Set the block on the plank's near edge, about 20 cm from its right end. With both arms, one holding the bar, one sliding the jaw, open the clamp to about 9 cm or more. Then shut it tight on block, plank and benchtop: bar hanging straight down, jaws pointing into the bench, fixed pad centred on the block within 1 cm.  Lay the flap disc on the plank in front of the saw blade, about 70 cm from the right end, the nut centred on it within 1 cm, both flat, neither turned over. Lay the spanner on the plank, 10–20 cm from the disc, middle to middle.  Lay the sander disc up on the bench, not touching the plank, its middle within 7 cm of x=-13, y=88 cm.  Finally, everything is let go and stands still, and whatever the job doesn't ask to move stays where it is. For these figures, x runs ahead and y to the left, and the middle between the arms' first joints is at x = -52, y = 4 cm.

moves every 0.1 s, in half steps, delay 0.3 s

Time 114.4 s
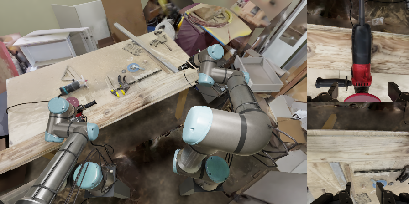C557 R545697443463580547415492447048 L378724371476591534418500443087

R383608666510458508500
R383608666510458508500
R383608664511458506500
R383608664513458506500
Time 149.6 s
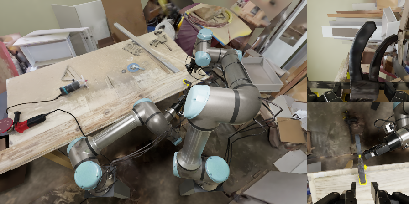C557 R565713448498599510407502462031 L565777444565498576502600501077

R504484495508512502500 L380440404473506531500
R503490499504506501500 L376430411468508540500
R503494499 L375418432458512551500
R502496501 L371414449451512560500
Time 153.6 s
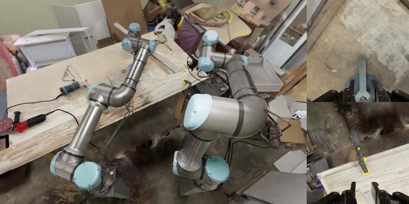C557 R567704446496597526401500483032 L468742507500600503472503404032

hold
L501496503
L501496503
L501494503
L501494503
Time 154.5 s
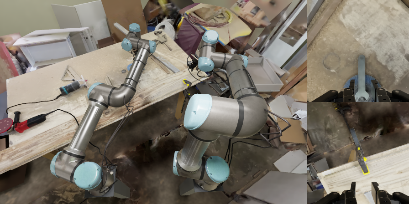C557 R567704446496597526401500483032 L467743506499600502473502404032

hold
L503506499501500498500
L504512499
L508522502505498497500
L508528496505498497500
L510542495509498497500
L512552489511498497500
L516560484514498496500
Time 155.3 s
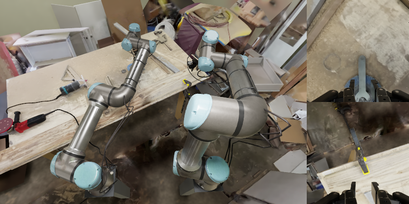C557 R567704446496597526401500483032 L468743507500600502473502404032

L511556485511498497500
L511550487509498497500
L507536492507498498500
L504524493
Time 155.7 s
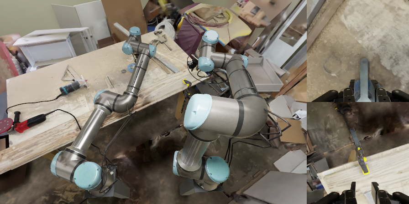C557 R567704446496597526401500483032 L470748507502600507473507404032

L501516496
L501510498
L501508498
L501506498
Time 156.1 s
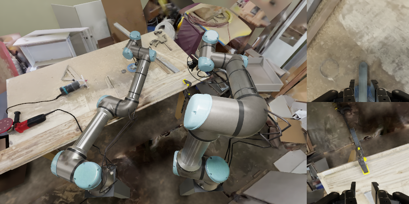C557 R567704446496597526401500483032 L471752505503599510474511404032

L501506498
L500504500
hold
hold
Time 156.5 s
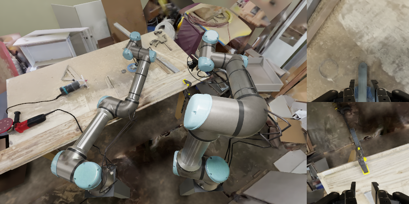C557 R567704446496597526401500483032 L471753505503599511474511404032

hold
L505496523504500499500
L508488545509500499500
L517478577516500497500
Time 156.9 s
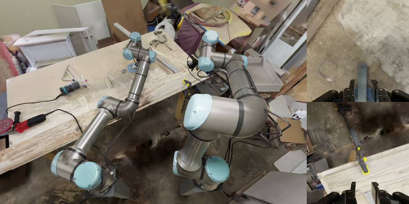C557 R567704446496597526401500483032 L471754505503599511474511404032

L521470602520500496500
L521470604523502495500
L518472599520502496500
L507478551507500498500
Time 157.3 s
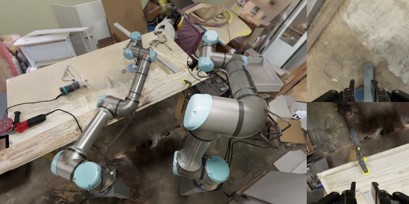C557 R567704446496597526401500483032 L472753510503599513474514404032

L498484508496500501500
L491492476489500503500
L488498460487500502500
L484506440487500502500
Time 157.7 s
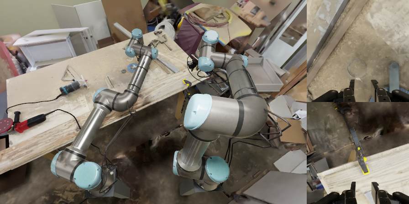C557 R567704446496597526401500483032 L475751521505598521474521406032

L479512422487500502500
L479516415487500502500
L480516413489500503500
L486512434491500501500
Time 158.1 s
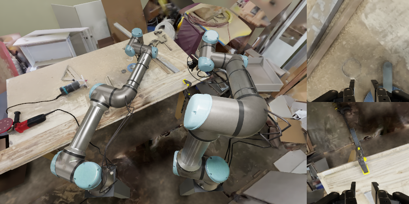C557 R567704446496597526401500483032 L474751517503599516474516405032

L491506457
L495500475
L497496489
L499494496
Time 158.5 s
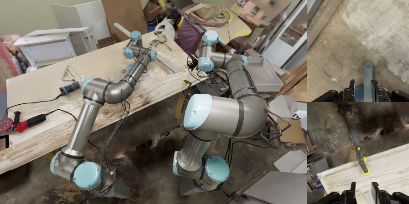C557 R567704446496597526401500483032 L471754507502599510474511404032

L501494498
L502494501
L502496501
hold
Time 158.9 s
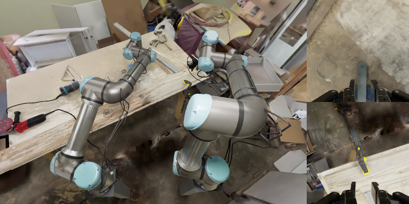C557 R567704446496597526401500483032 L470754505502600509474510404032

hold
hold
hold
L501518503
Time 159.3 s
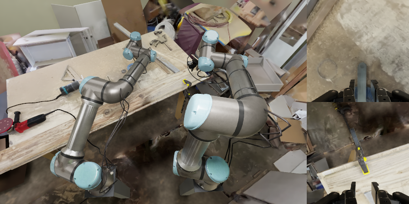C557 R567704446496597526401500483032 L471753505502600510474510404032

L501536504
L500546506
L501552504
L499546502
L499536502
L498526499
L498520499
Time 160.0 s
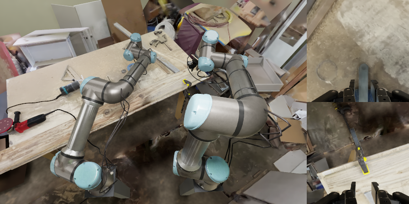C557 R567704446496597526401500483032 L471756506503599510474510404032

L498514499500500500468
L498512499500500500468
L498510499500500500468
L497508497
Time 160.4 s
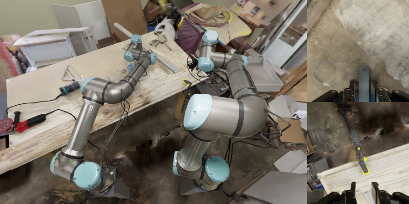C557 R567704446496597526401500483032 L471759506503599510474510404032

L497506497499500502478
L497506497499500502481
L497506497497500501481
L497504497497500501481
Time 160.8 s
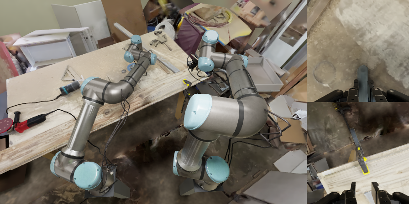C557 R567704446496597526401500483032 L471760506503599511474511404019

L497504497
L498506499
L498494499
L498482499
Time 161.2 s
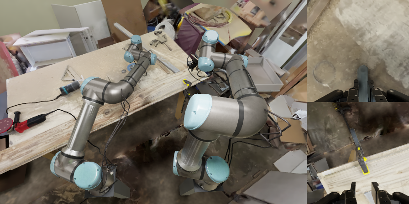C557 R567704446496597526401500483032 L471760506503599510474511404019

L499450496
L499418496
L502406467500512500490
L507404439502524501490
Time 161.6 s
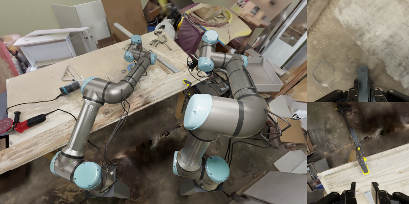C557 R567704446496597526401500483032 L471760506502600510474510404019

L513430391502542501490
L518456348500558500490
L520476317500570500490
L522490297500576500490
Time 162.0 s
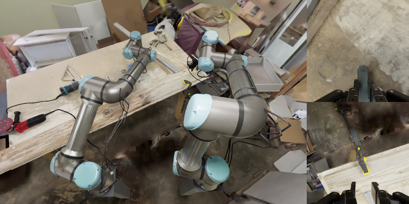C557 R567704446496597526401500483032 L471750503502600509470510405019

L522498284500580500490
L523502280501582498490
L522502278501582498490
L522504278501584498490
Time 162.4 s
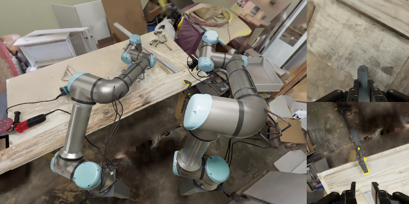C557 R567704446496597526401500483032 L473747486504600509450510414019

L522504278500584500490
L522504278500584500490
L520518304500572500490
L517530333500562500490
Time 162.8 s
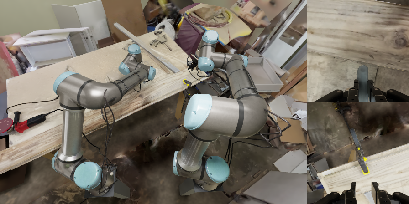C557 R567704446496597526401500483032 L477747457508599506421510439019

L511540384500544500490
L507546427500528500490
L505540459500516500490
L502532480500508500490
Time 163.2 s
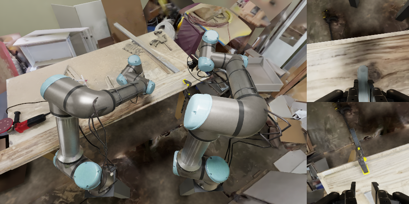C557 R567704446496597526401500483032 L479749433509599503407510466019

L501522492
L501514496
L501508498
L501504498
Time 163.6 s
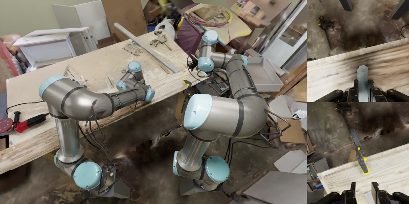C557 R567704446496597526401500483032 L480753427510599503404510474019

hold
hold
hold
L500500500500500500514
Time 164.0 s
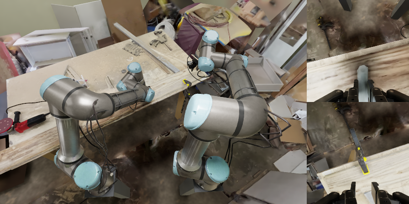C557 R567704446496597526401500483032 L480755426510599503404510475019

L500500500500500500513
L500500500500500500513
L500500500500500500513
L498488499500500500512
L498476499
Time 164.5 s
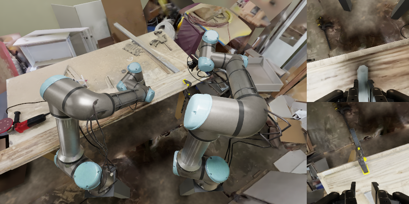C557 R567704446496597526401500483032 L480755426510599503404510475019

L492442506
L487410515504500501500
L473418563510498503500
L460434609516498507500
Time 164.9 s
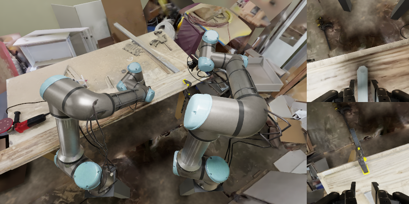C557 R567704446496597526401500483032 L480755426510600502404510475032

L449460656522498509500
L441482687525498513500
L437496707527498513500
L434504716529498514500
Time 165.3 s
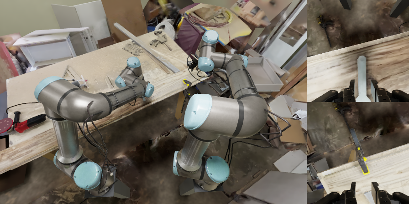C557 R567704446496597526401500483032 L477746432508599505404510475032

L432506720529498514500
L432508722529498514500
L432508722529498514500
L432508722529498516500
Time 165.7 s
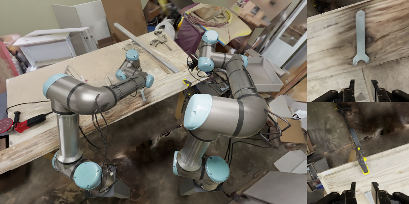C557 R567704446496597526401500483032 L471745455503599516403507476032

L432508722530498516500
L430508721530498516500
L431506717529498514500
L433506712529498514500
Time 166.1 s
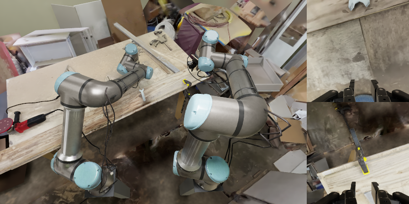C557 R567704446496597526401500483032 L464746478498596526403505476032

L442504677523498512500
L451504642520498511500
L466502592513498506500
L478502556507498504500
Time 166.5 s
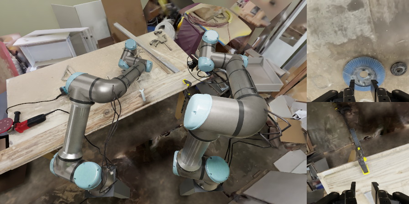C557 R567704446496597526401500483032 L456747507492592539403502476032

L486500529
L491500514
L493500508
L494498504
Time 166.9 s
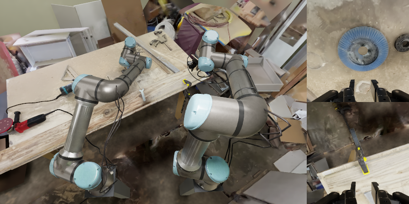C557 R567704446496597526401500483032 L452747521489589545403500475032

L495498503
hold
hold
hold
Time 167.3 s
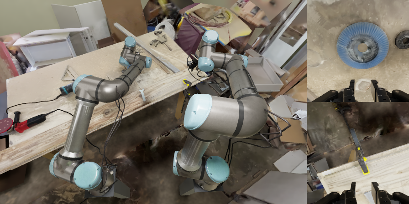C557 R567704446496597526401500483032 L451747522488588545403500475032

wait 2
R495502503 L501506504
R488504504499502502500 L499514508
R470512513498504506500 L496532520
R453520520497506510500 L494548532
R430530534493508515500 L491562539
R410538542492510518500 L490570543
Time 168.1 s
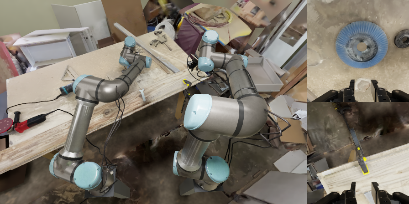C557 R567704446496597526401500483032 L450747522488588545403500475032

R396544548491510520500 L492564531
R386548553491512522500 L496556518
R381550554488512523500 L501540496
R377550554488512523500 L506524481
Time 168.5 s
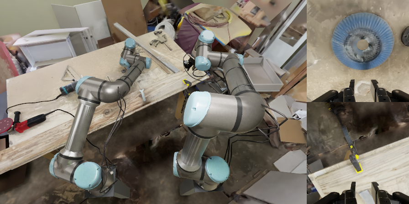C557 R559707449492597524401495487032 L449754527488588545403500475032

R376552556488514523500 L512514464
R374552556488514523500 L516506451
R374552556488514523500 L521498435
R374552556488514523500 L524498421
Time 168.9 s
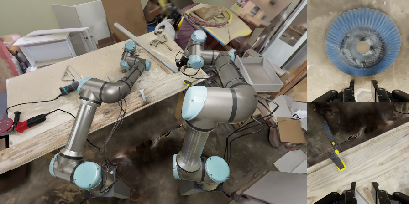C557 R545713456484597520401485492032 L449760527488589545403499475032

R374552556488514523500 L527496410
R374552556488514523500 L529496404
R376552558489514526500 L529496400
R376552558489514526500 L529496400
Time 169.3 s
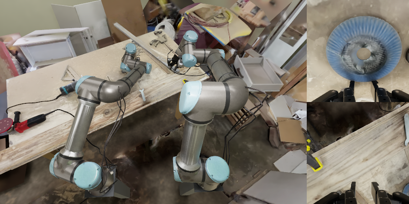C557 R532718462477596518403477498032 L450761521488589545403499475032

R376552558489512526500 L524486413
R374552558490512524500 L521474429
R374552556488512523500 L512458451497506495500
R376552556488512523500 L504446470493510489500
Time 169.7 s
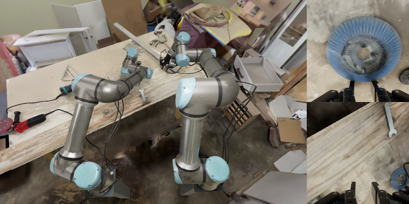C557 R518724468468594515406467505032 L453761510488589545403499475032

R380554551489512522500 L492448472482524477500
R381554547491512520500 L483454469471536465500
R388556539493510515500 L474460462462548456500
R393556530494508513500 L471462459457554450500
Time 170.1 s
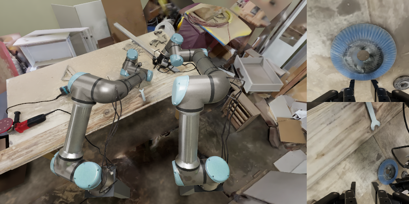C557 R503730475459590512410458511032 L455758502489589545403500476032

R400558522496504507500 L470462457454558447500
R407558514498502506500 L469462454453560445500
R417552509 L467468453453558445500
R429548506 L467470453453556445500
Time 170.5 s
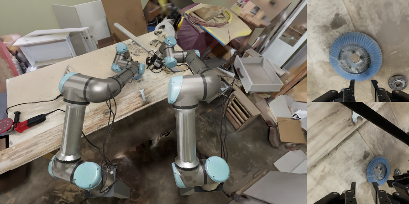C557 R488738481453587511414451518032 L453753497511595530401514493032

R444538503 L473474462461546453500
R458530501 L478478470468536462500
R472520501 L485484480479524474500
R483512501 L491490489489514484500
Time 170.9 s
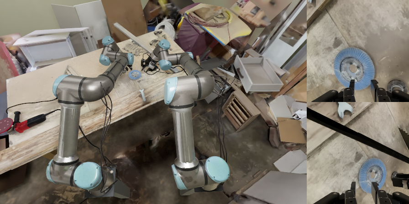C557 R479743482451587511415450518032 L449749493534594508406533510032

R491508501 L496494494494508492500
R496504501 L499498497497504495500
R497504501
hold
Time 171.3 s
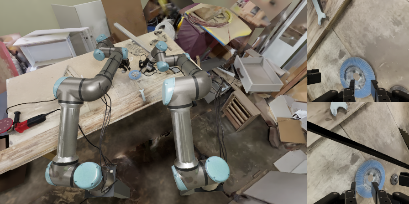C557 R474746482451586511416450518032 L446747489548587490414549518032

hold
hold
hold
hold
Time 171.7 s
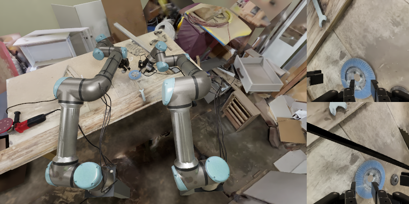C557 R473747482451586511416450518032 L446747489549587489415550519032

hold
R497504503 L501510504
R496510505 L499518508
R489526513 L502540513
R483542520 L502556520
R481552521 L505564516
R479558520 L506564513
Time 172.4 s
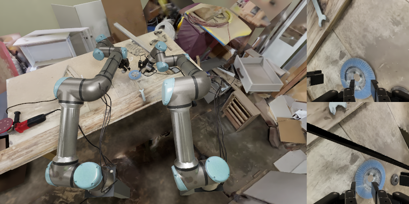C557 R473747483451586511416450518032 L446748489549586489416550519032

R482556515 L508554507
R484550510 L511542504
R487540506 L513530500
R488530504 L511522497
